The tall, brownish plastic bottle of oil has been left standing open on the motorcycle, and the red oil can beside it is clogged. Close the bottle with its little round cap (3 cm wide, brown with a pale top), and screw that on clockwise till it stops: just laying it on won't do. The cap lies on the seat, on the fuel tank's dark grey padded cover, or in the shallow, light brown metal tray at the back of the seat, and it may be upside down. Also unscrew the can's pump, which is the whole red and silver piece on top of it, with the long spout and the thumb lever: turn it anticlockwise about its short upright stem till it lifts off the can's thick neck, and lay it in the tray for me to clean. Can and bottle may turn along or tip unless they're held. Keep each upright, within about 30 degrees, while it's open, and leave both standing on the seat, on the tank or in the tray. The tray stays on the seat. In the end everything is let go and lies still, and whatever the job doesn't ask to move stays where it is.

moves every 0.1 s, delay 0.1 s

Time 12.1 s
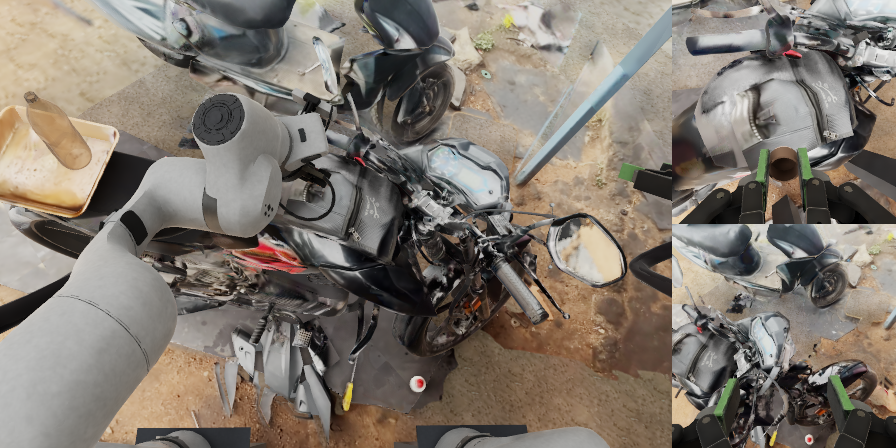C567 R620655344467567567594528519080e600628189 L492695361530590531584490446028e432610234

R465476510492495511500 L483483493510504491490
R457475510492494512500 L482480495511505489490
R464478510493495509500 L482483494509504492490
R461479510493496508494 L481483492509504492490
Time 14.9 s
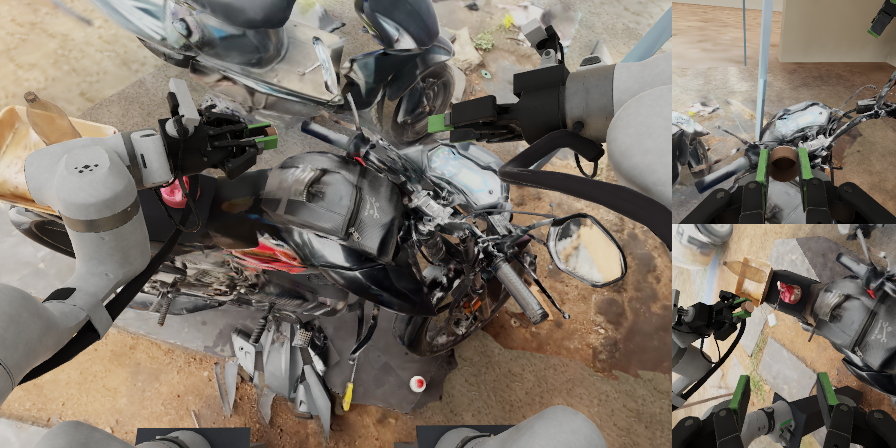C567 R538641349423560522564573524063e602617216 L477665363590522538542487410028e414611226

R455493500495498507494 L495494483506505488490
R451493499494497508495 L495494483507506487490
R458494499495498506500 L495498486505505489490
R458496499495498506500 L495500486505505489490
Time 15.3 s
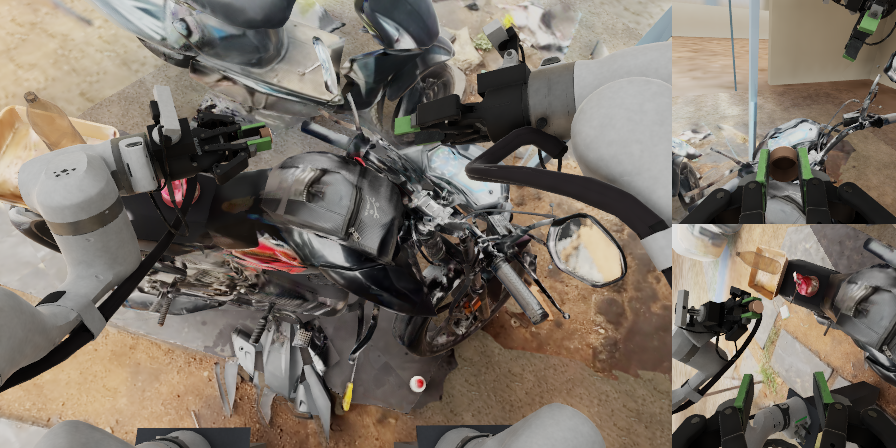C567 R526641348419556516559578523057e601615219 L475661360594509534535490407028e413611226

R456496499494498507500 L495500486505505489490
R451497497494497508500 L495499484506506488490
R459497498495498506500 L496502487505505490490
R457499498495498506500 L495501485505505490490
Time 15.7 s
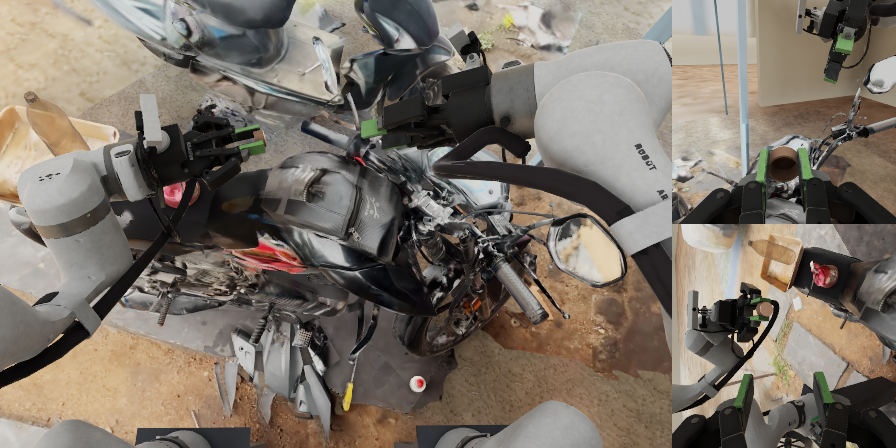C567 R514642346416553510554582521057e599614223 L474657356596497528528495404028e412611228

R456500497494498507500 L496501483505505489490
R451500495494497508500 L495499480506506487490
R459500497495498506500 L495501483504505489490
R459503496495498506500 L494502482504505489490
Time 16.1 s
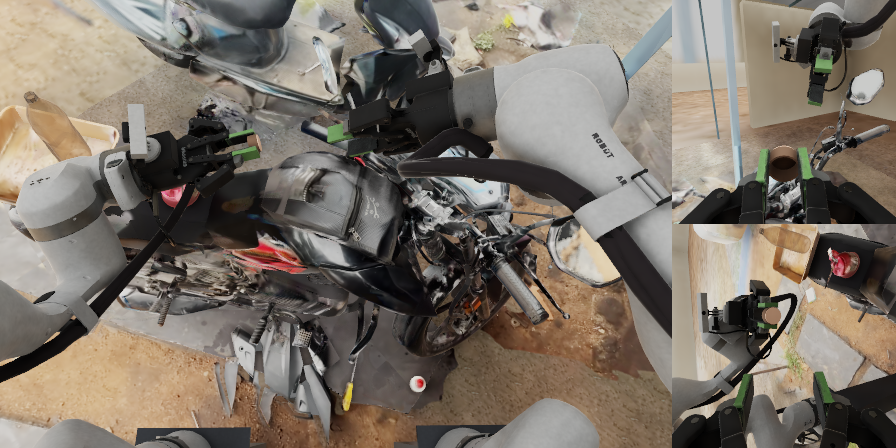C567 R502643345413549505548585518057e596613227 L472655352597485521521500402028e412611231

R460503496495497507500 L495501481504505489490
R460503495496497507500 L495501480505505489490
R463503496497497506500 L495502481504504490490
R472502499498498505500 L497504485502503492490
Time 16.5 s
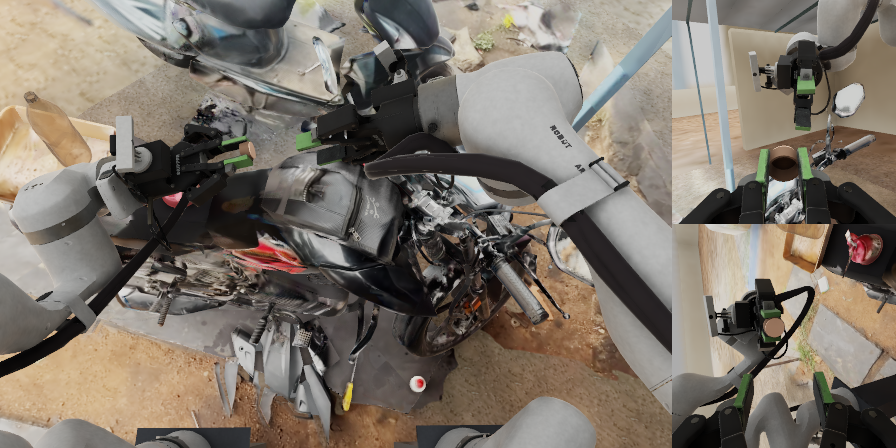C567 R491646342410544499544589515057e593612231 L470652347596474513515506401028e412611234

R477500499499499505500 L497504487501502493490
R481498500499499505500 L498504488500502494490
R483497500500499505500 L498504488500502494490
R484498500500499504500 L498505489499502495490
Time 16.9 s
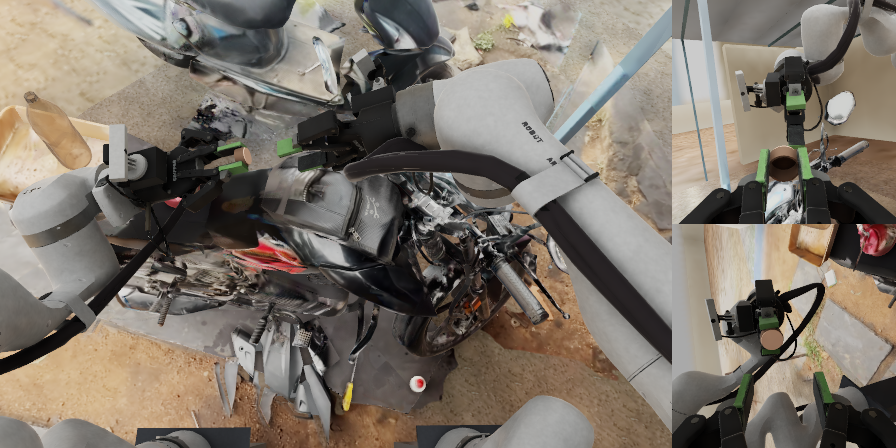C567 R485648341409542496541590513057e590612234 L469651344595469509513509401028e413611236

R485498500500499504500 L499506490499502495490
R486498500500499504500 L499506490499501496490
R486498501500499504500 L499506490499501496490
R486498501500499504500 L499506490499501496490
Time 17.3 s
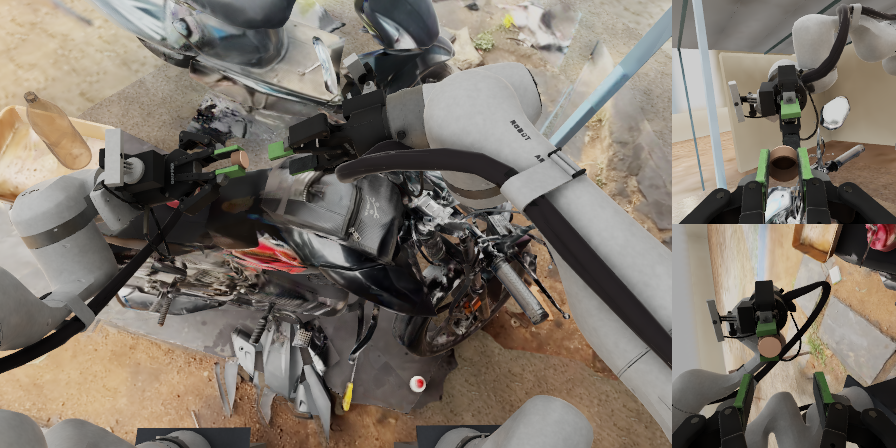C567 R481649340409540494540591512057e589611235 L468651342594466507511511401028e413611237

R489497501500499504500 L499506491498501496490
R492496502500500503500 L500507493497501497490
R494494502501500503500 L501508495497501498490
R496493502501500503500 L501508496497500498490
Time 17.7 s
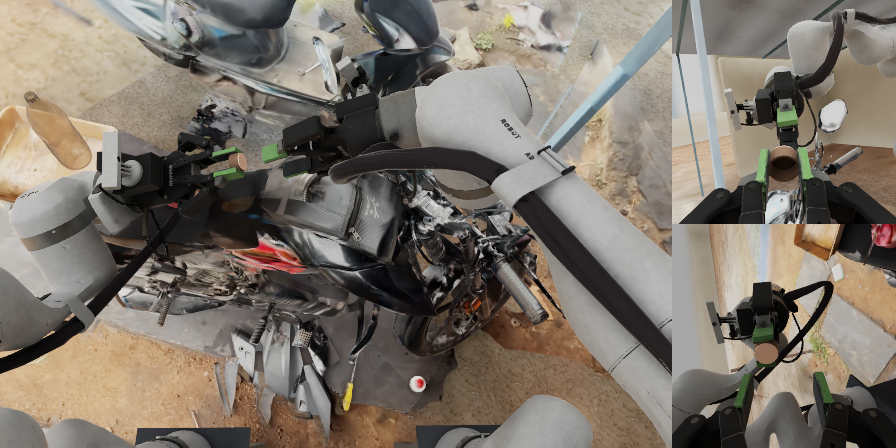C567 R479650340408540493539591512057e588611236 L467650341593464506511512401028e413611237

R496493502501500503500 L501508496497500498490
R496493502501500503500 L501508496497500498490
R496494502 L501507496497500498490
R497495502 L501504497
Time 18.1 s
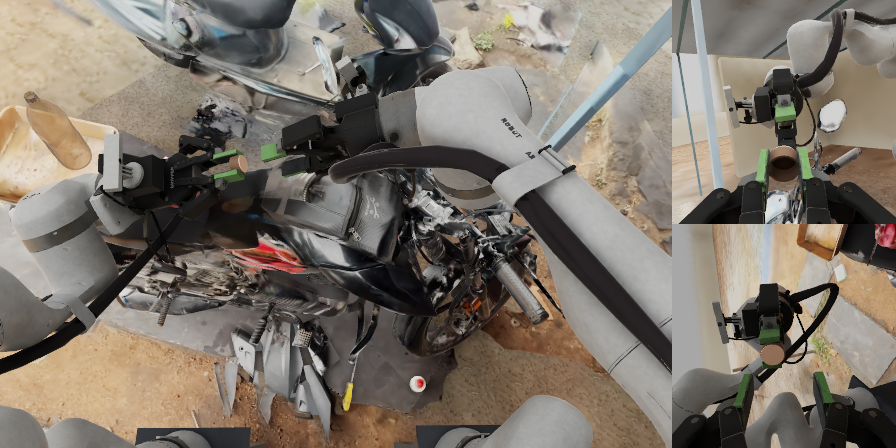C567 R479649340408538493537592512057e588611236 L468651340593464506511511401028e413611237

R498497503 L500501498
R499498503
R500500502
hold
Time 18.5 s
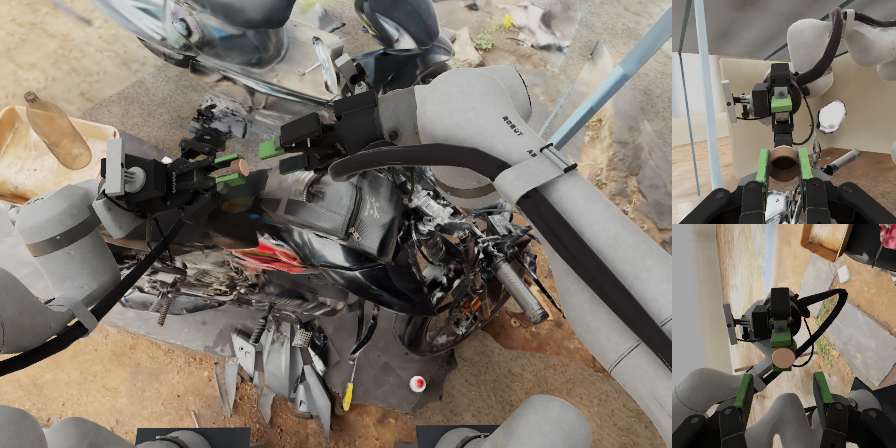C567 R478648340407537493536592512057e588611236 L468653340593463507511509401028e413611238

hold
hold
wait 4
R488504499
R477509498
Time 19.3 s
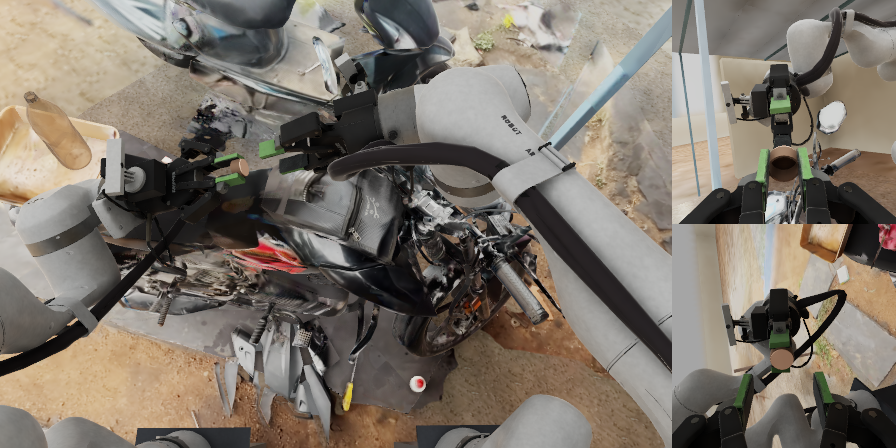C567 R478648341407537493536592512057e587611237 L468652340593463507511509401028e413611238

R469513497500499500491
R466516496500499499491
R472513498500500499487
R480509500500500499495
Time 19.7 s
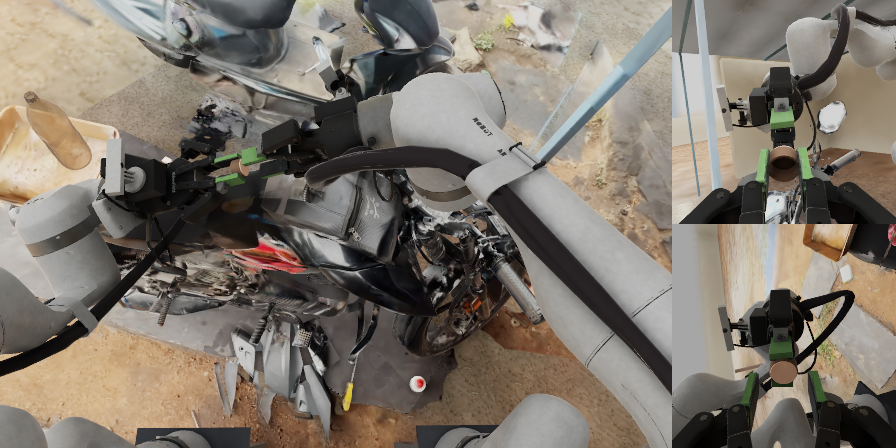C567 R470652340407537493536593512048e585611239 L468652340593463507511509401028e413611238

R489503500
R495500500
R498498500
R499498499
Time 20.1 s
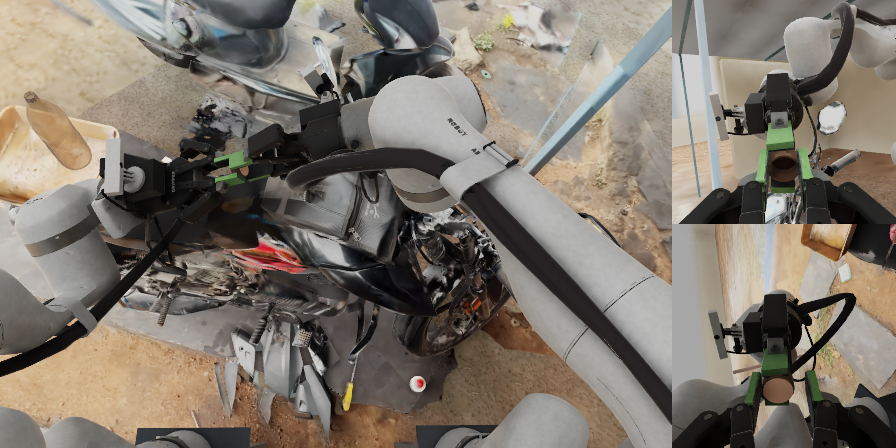C567 R466653340408537493536592512044e582611240 L468652340592462507511509401028e412611237

hold
hold
R499500498500500500460
R500500499500500500460
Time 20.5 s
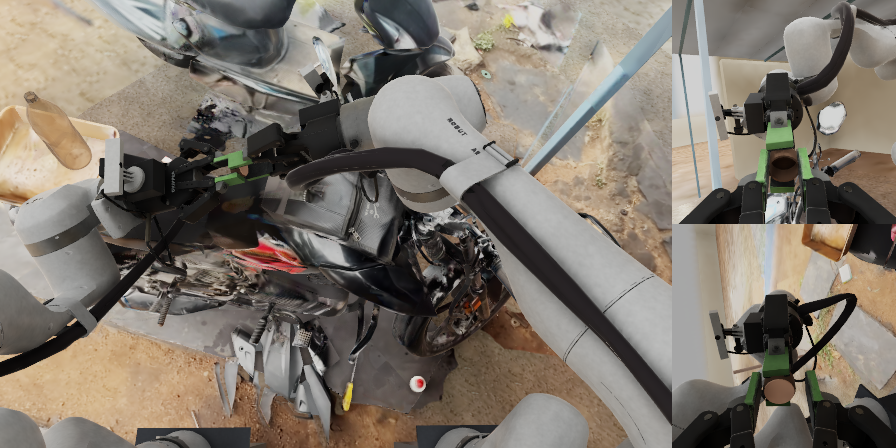C567 R466653340407537493536592512042e581611240 L468652340592462507511510401028e412611237

R501500499500500500460
R502502499500500499472
R502502499500500499472
R502502499500500499472
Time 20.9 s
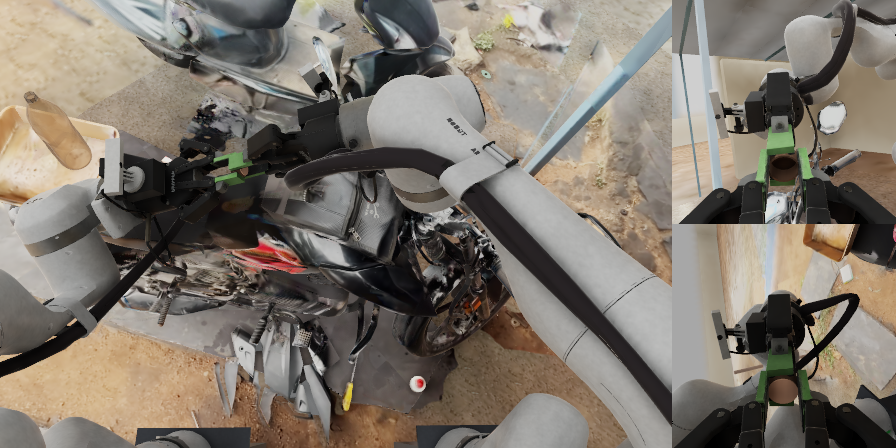C567 R466653340407537493536593512029e581611240 L467652340592462507511509401028e412611237

R502502499
R502502499
R502502499
R502502499
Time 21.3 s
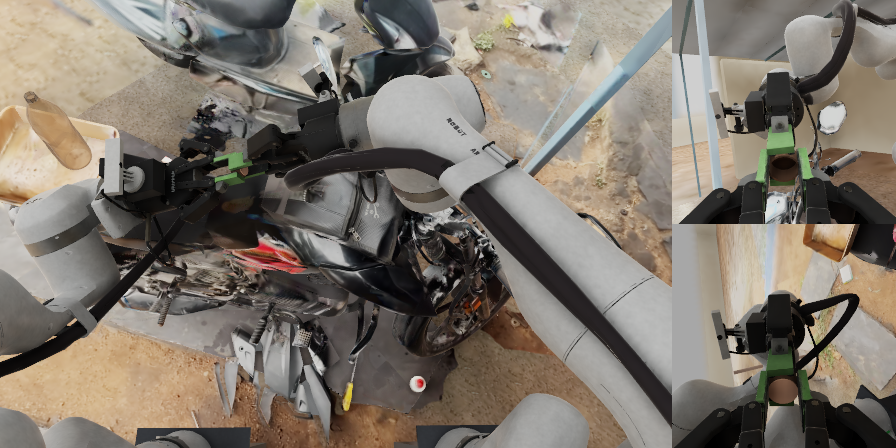C567 R466653340407537493536593513029e581611240 L467652340592462507511509401028e412611237

R502502499 L501501500500501500522
R502502499 L501501500500501500522
R502502499 L501501500500501500522
R501502499 L500501500500501500513
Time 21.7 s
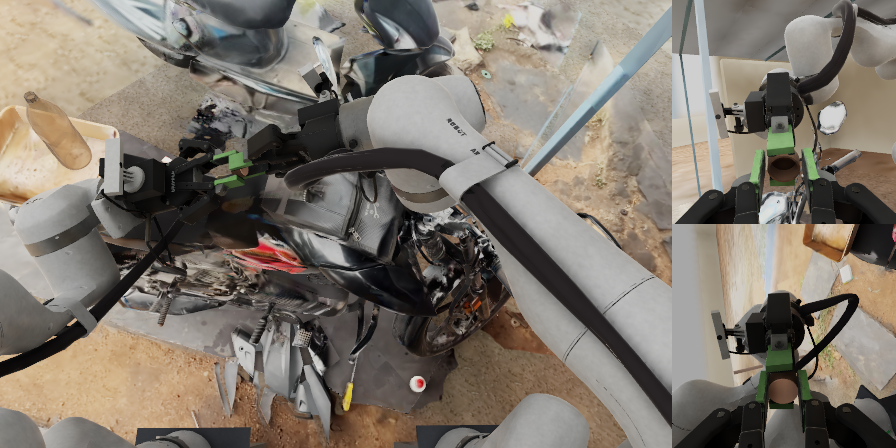C567 R466653340407537493536593512029e581611240 L468652340592462507511509401043e412611237

hold
hold
hold
hold
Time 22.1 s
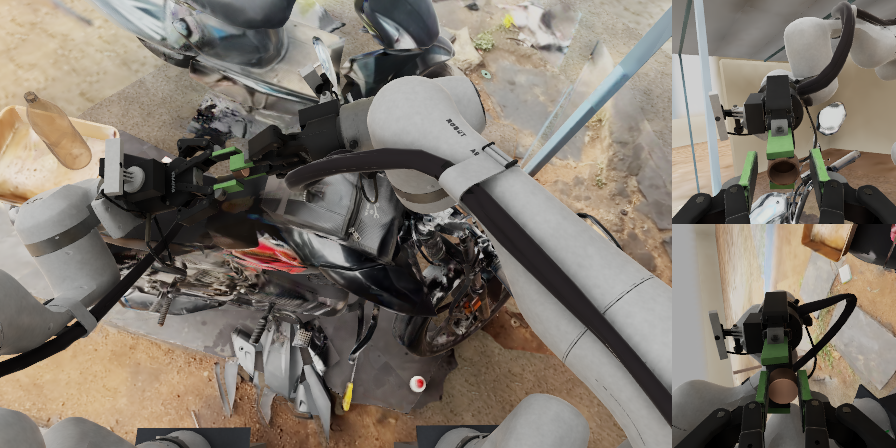C567 R466653340407537493536592512029e581611240 L468652340592462506511509401050e412611237

L500502501
L500502502
L500502502
R506497501501500500490 L488508502500499501500
R512494501501499499490 L477513502499498501500
R516493503504496497490 L465519505499495502500
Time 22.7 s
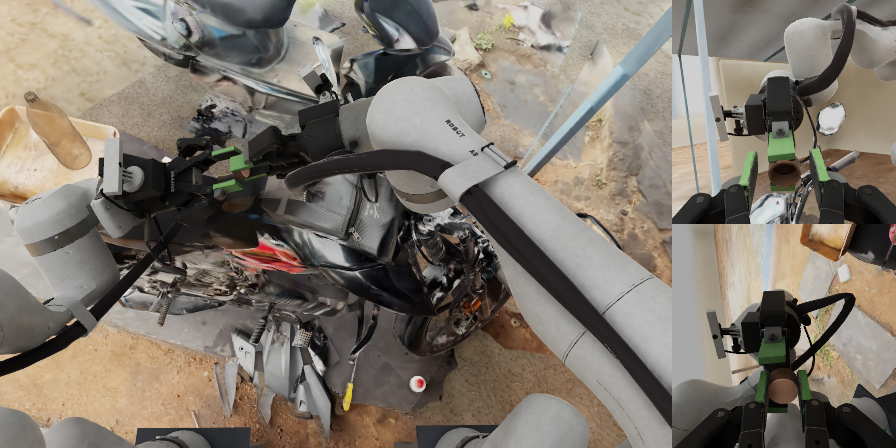C567 R466654340408538493537592513029e581611240 L467652340592462507511509401050e412611237

R518491504505493496490 L457524508499492503500
R514490502504494497490 L467519506499493503500
R512491504505492497490 L468520507500492503508
R510493505507490495490 L468521508500490503508
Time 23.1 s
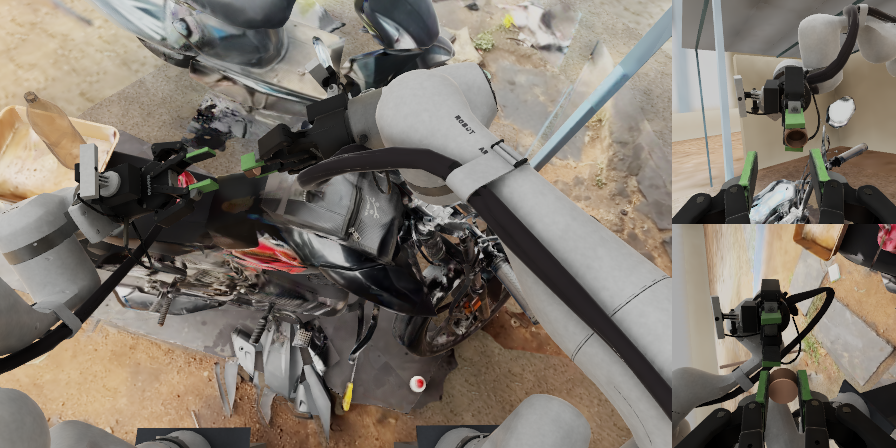C567 R471653341410543491541589519029e582611240 L456657342592464514518506402050e413611239

R509495506508489494490 L467523509500489504507
R509496510510488493490 L463526511499487504500
R508498513510487493490 L461528512499486505500
R507500514511487492490 L460530513499485505500
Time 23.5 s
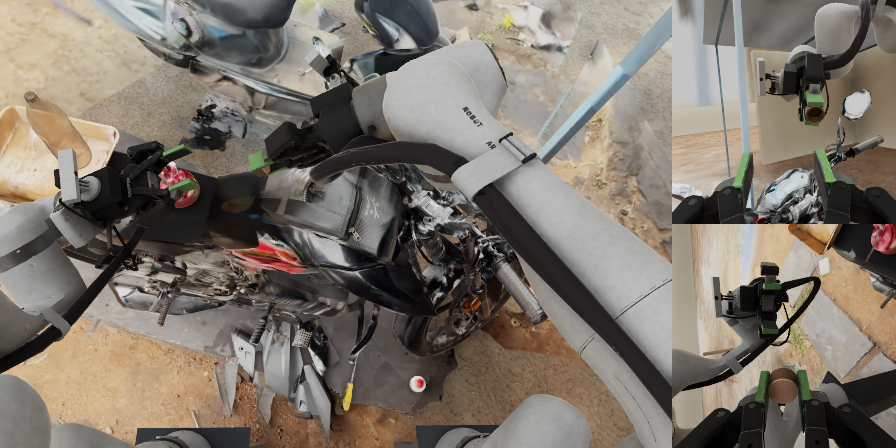C567 R474651340414549486544585529029e582611241 L445661346591465524527505404058e412612241

R504501513508490494490 L472524508500489504500
R504501513508490494490 L472524509499489504508
R505501512509488493490 L470525511499488504508
R508500512510487492490 L463528513499485505508
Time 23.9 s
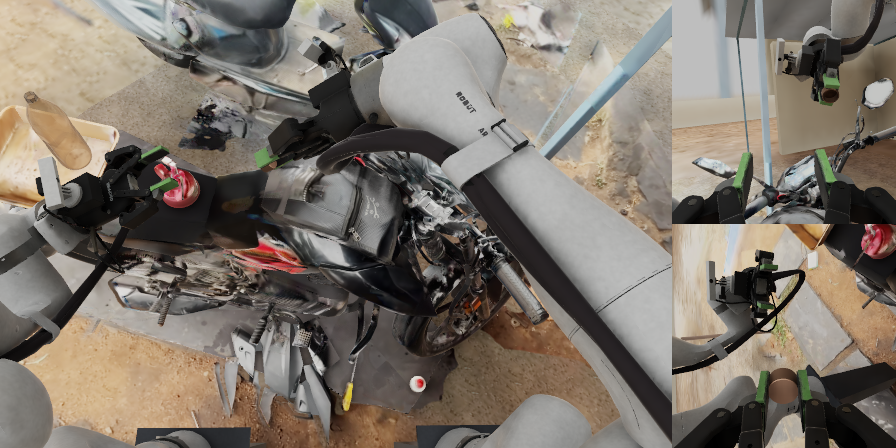C567 R476652342419556483546579540029e579611243 L436667349589469534537504407062e412612243

R506499511508490494490 L470522511499488504500
R505499512508489494490 L468522513499487504500
R506500511509488493490 L466522515499486503500
R508500512510487492490 L460525518499484504500
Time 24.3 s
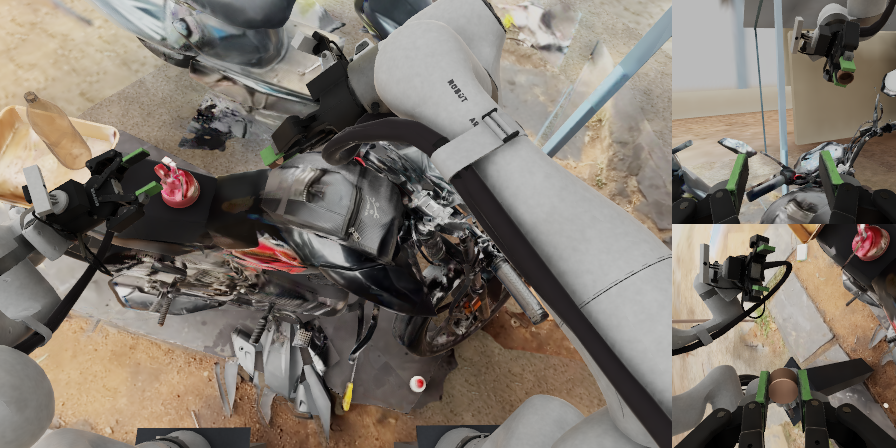C567 R479651343425563481547573550029e576611245 L427673352586473544546503411066e412612245

R506500511508490494490 L469519515500487503500
R506500511508489493490 L467521516500486503508
R507500511508488493490 L464522518499485503508
R509500511510486492490 L458525521499484504507
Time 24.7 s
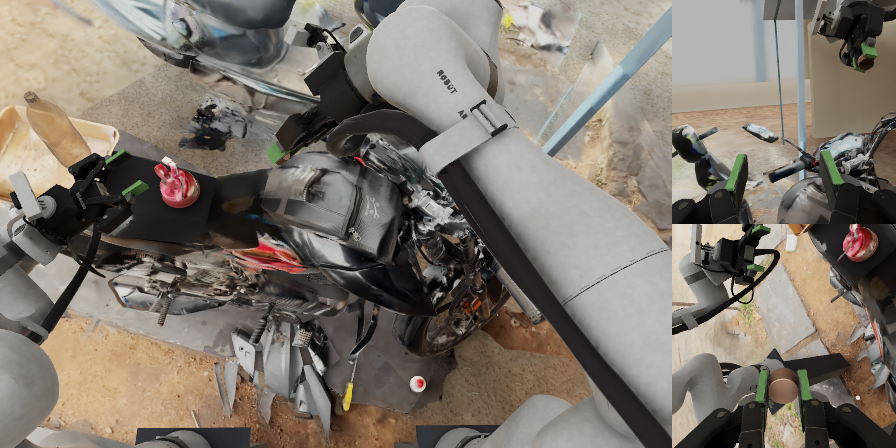C567 R481651345431569480547565560029e573611247 L417678355581475553555502417070e412613248

R506500511507489494490 L467520516499487504500
R506500511508489493490 L465521516499487504500
R507501511508488492490 L463522518499485504500
R509500511510486491490 L457524519499483504500
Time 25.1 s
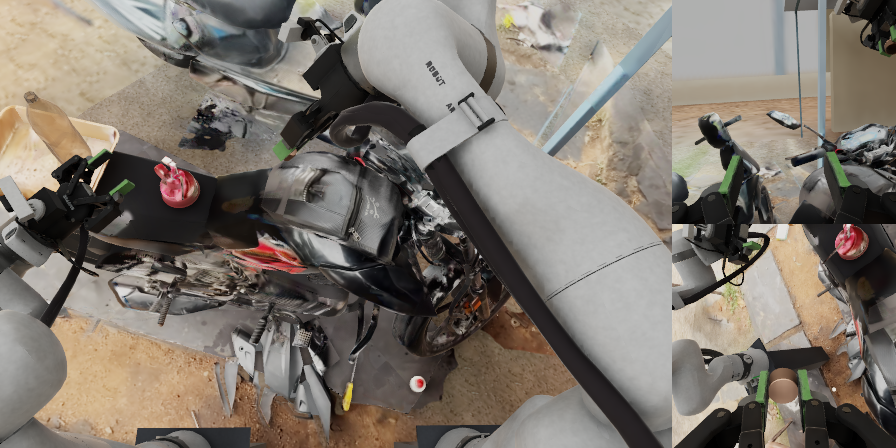C567 R484651346437575479545557569029e570612250 L408683359575478562564502423074e413614253

R506499509507489493490 L466520515499487504500
R506499510508489493490 L465521514499487504508
R507500510508488493490 L462522516499486505508
R509501510509486491490 L456525518498484505507
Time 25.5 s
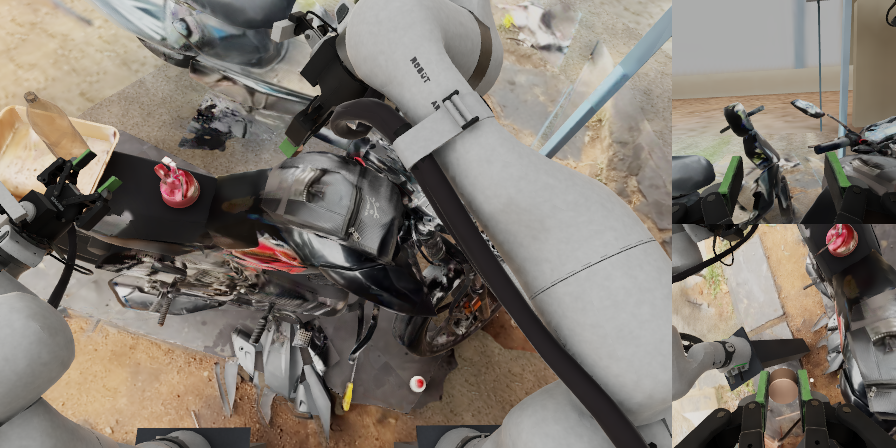C567 R486651348445581480543548577029e568613251 L398688362568481571572502431078e413616258

R506501508507489493490 L466521514499487504500
R506500509507489493490 L464521514498487504500
R507501509508488492490 L462522515498486505500
R508500509509486491490 L456525517498484505500
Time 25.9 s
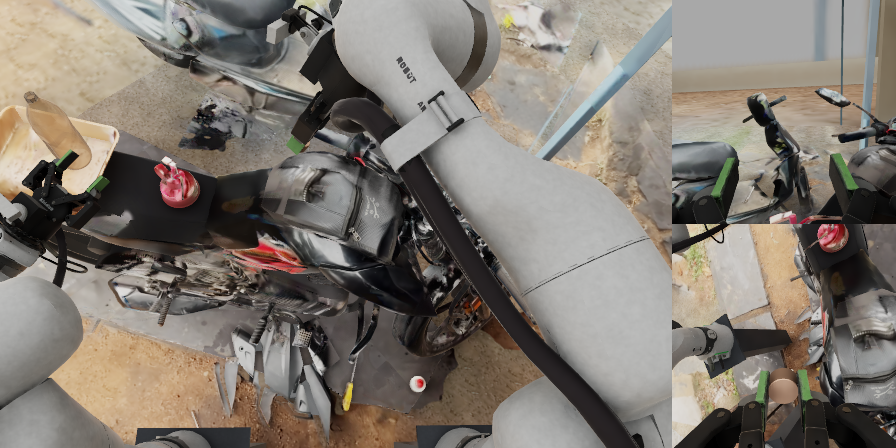C567 R489651350452586483539538584029e566613253 L389693366561484578579502439081e413617263

R505500507507488493490 L466520514499487505500
R504500506507488493490 L465522514499487505508
R504500506508487492490 L462523516498486505508
R506500507509486491490 L456525517498484505508
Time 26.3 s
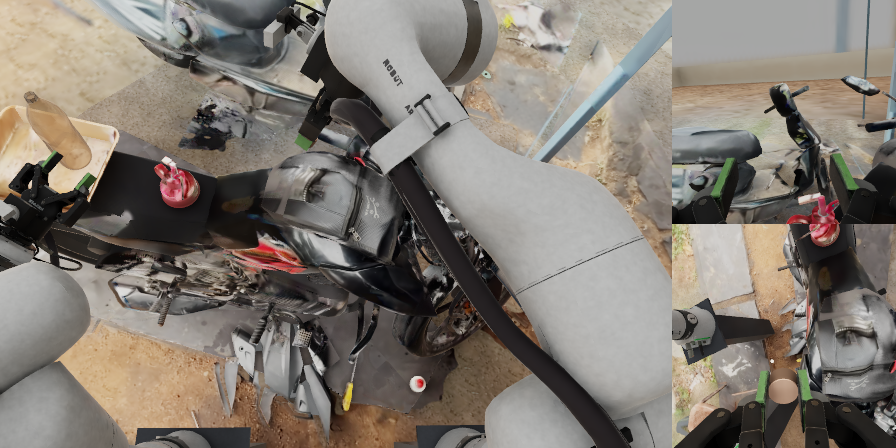C567 R492651352460590486533529590029e565614254 L379698369552488585585503448085e413620268

R503500504506488493490 L466520513498487504500
R503500504506488493490 L465522513498487504500e503512522
R504501505507487492490 L462523514498486505500e503514523
R506501506509486490490 L455526516497484505500
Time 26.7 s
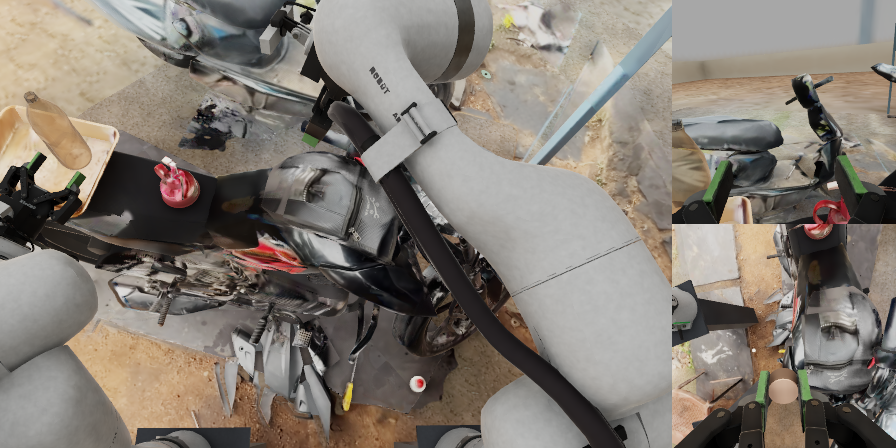C567 R494650354467594490526520594029e564614254 L369703373542490590591504458089e412623273

R503500504506489492490 L465521512498488505500
R502500504506488493490 L464522512497488505500
R503500505507488493490 L462521512498487505500
R504501505507487492490 L459521512498486505500
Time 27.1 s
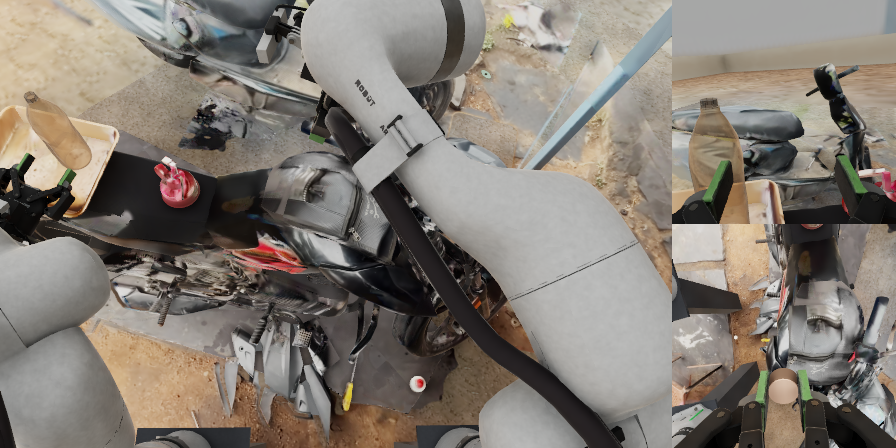C567 R497650355474597495519510598029e563614254 L360709377533493594594505467089e413627279

R503500504507489493490 L463519511498487505500
R502500504507489493490 L468518510498488504500e504514518
R502499504507489494490 L472515508498490504500e506513516
R502499503506489494490 L476513507498491504500
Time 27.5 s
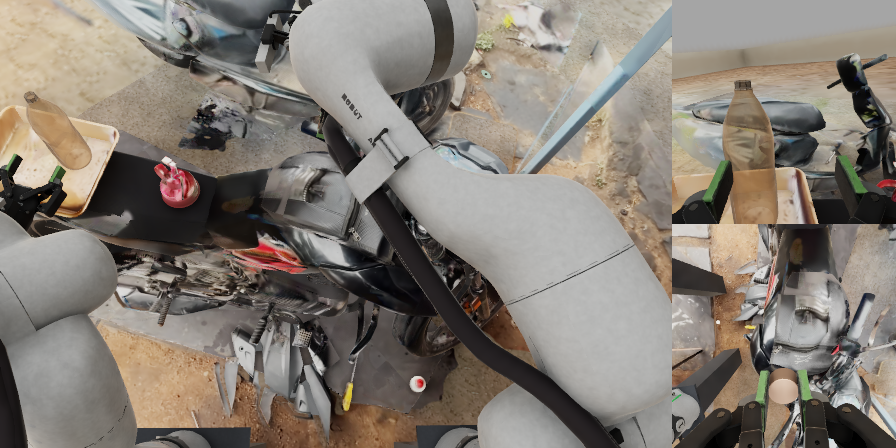C567 R499650357482598500511502599029e563614253 L351713380524495597597507477089e412630283

R501498501505490495490 L480512506498492503500
R501498500504491496490 L482509505498492503500
R501498499504492497490 L483508504498493502500
R500498498503493498490 L486506503498493502500e510507509
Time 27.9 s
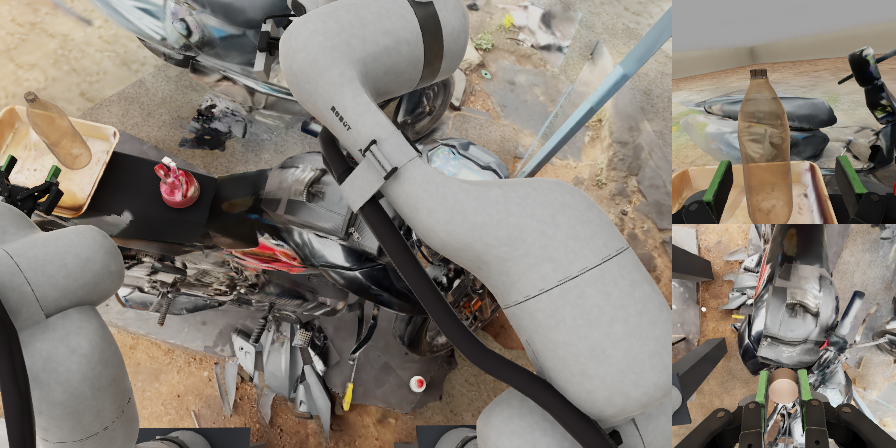C567 R500650359487599504505497600029e562614253 L347716382519496598598509481089e413633286

R502498498504491497490 L489505502499494502500e511507509
R504499499505489495490 L491504501498495502500
R503500498505490495490 L493503500498496501500
R501502496503493497490 L492501499499496501500
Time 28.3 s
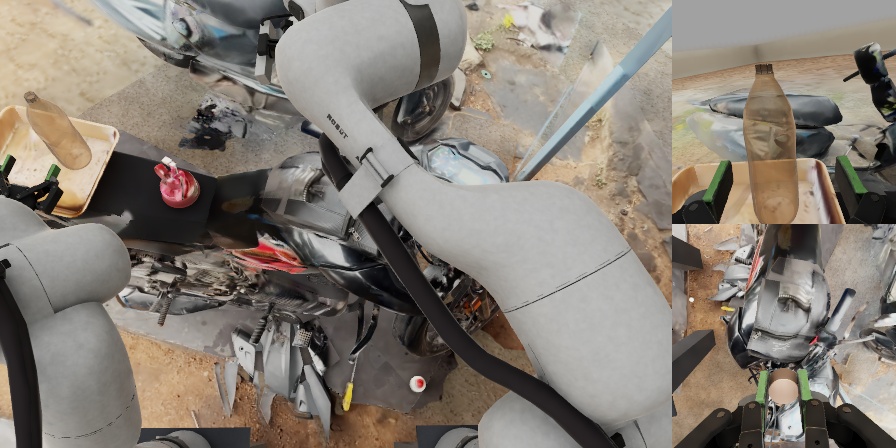C567 R502649360491599508499491600029e562614253 L346717383518497598598510483089e414634288

R499503494501495499490 L491500499499496500500e508503505
R499504493499495500490 L493501499499497500500
R500504492499496500490 L497502499
R500504492499496500490 L499503499
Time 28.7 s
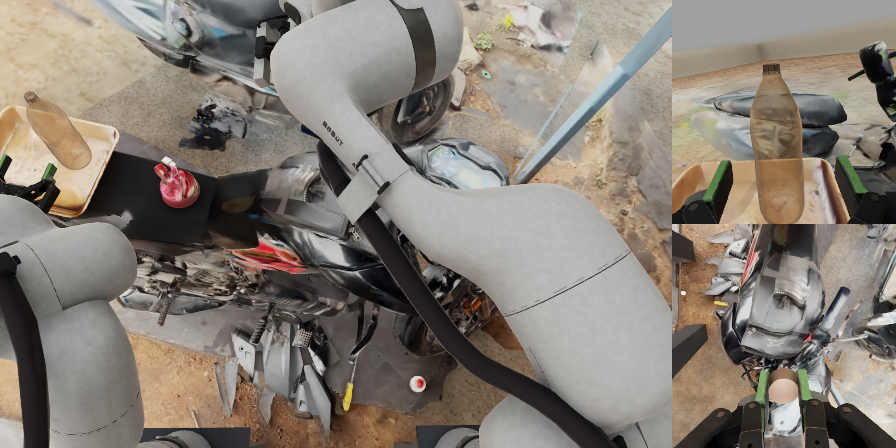C567 R502649361493599511497489599029e563613252 L344717383515498599598510485089e416635289

R500504493499497500490 L500502498
R500503495 L500501498
R500501498 L500499498
L500499498
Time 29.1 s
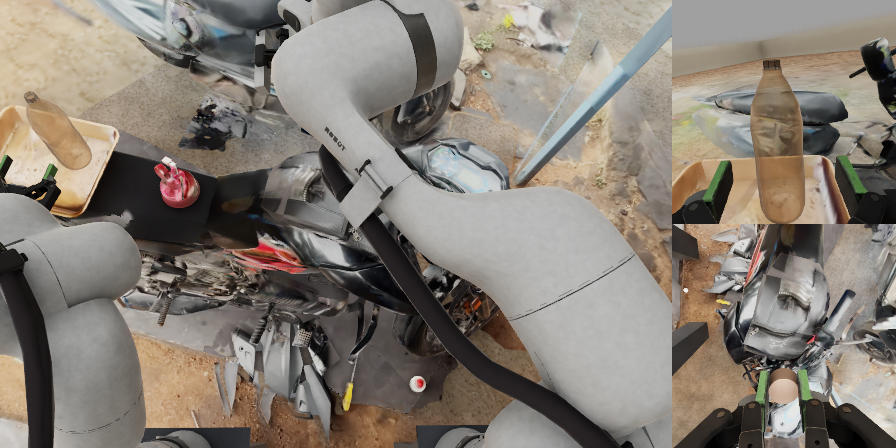C567 R502650359492599509494490599029e564613251 L344718383515498599598510486089e416636290

L501499498
hold
hold
L501498499
L501498500
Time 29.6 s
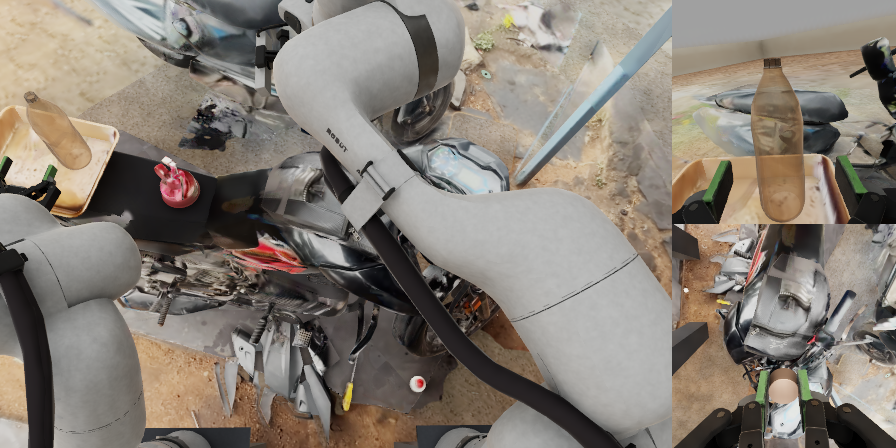C567 R502650359492599509493490599029e564613251 L344718382514499599599510486089e417636290

L501498500
L501498500
L501498500
L500498513500500500500
L499498526498500499500
L499499538497500499500
L498501547496500499500
L499504550496500500500
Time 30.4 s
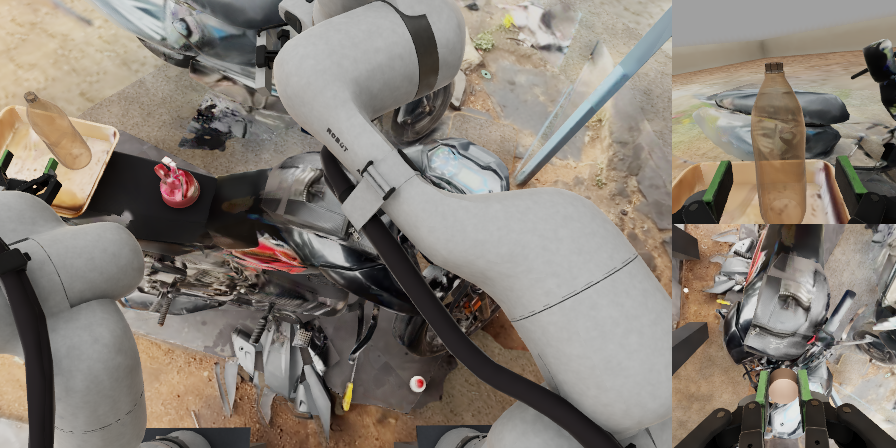C567 R502650359492599509494490599029e564613251 L344716387514499599599509486089e417636290

L499507550497501500500
L500510547497501501500
L499513545
L499513541
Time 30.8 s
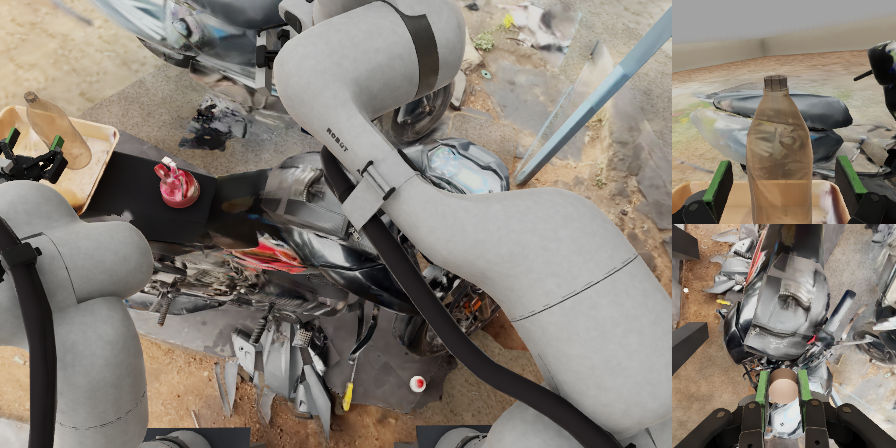C567 R502650359492599509494490599029e564613251 L345715400513500599599508487089e419638292

L498513537
L498511530
L497511524e493513509
L496510518e491510506
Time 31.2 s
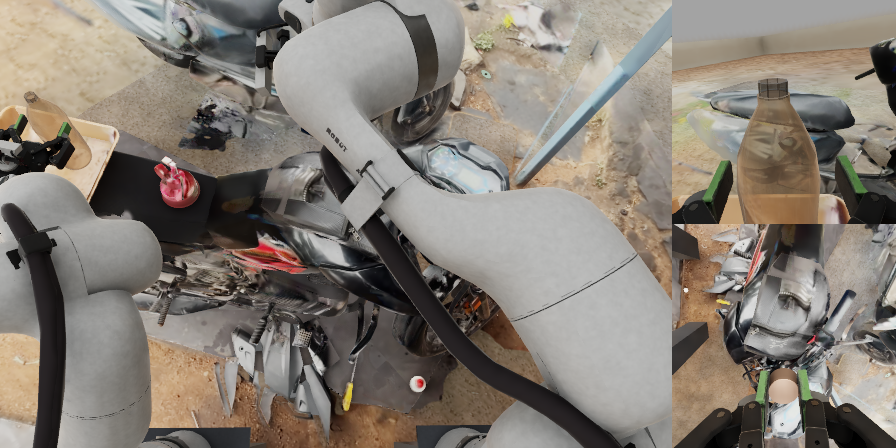C567 R502650359492599509494490599029e564613251 L347716408514501599599508486089e420642295

L495508514
L493507510
L493507508
L494507507
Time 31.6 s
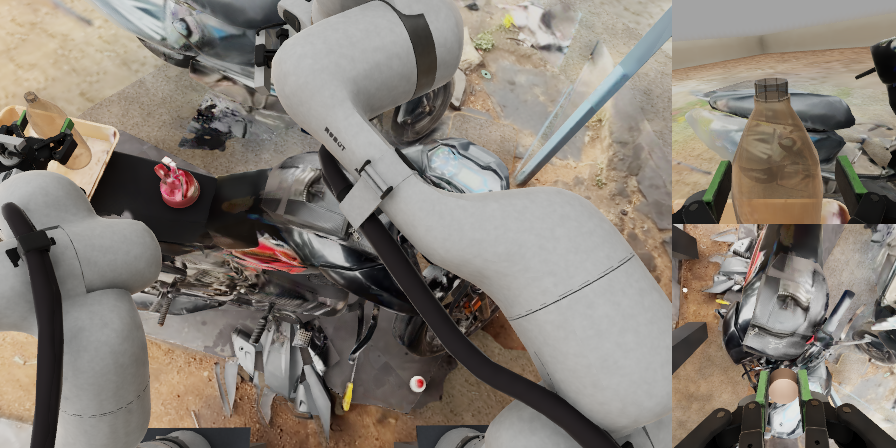C567 R502650359492599510494490599029e564613251 L347716411514501599599508486089e419643296

L495508507
L495508507499500501460
L496507506499501501460
L497506504499501501460
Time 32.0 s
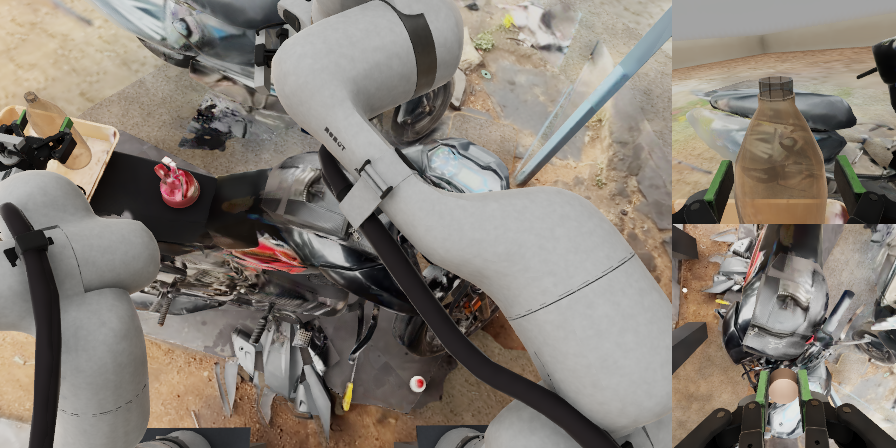C567 R502650359492599510494490599029e563613252 L346717411513501599599507486081e418643296

L498505502499501501460
L500505500499501500460
L501505499499500500460
L501505498
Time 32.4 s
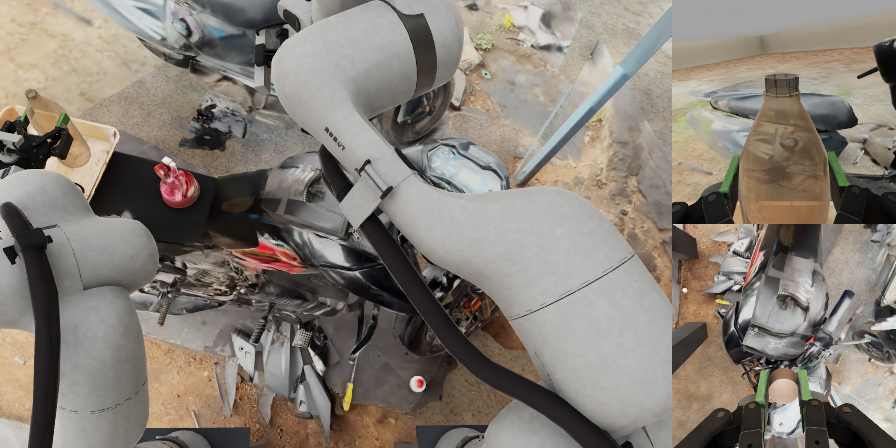C567 R502650359492599510494490599029e563613252 L345717413514501599599508486073e417644297

L501505498
L501505498
L501504498
L501504498
L501504498
L501496498
L502489497
L501475495
L501462493
L501446490
L501430487
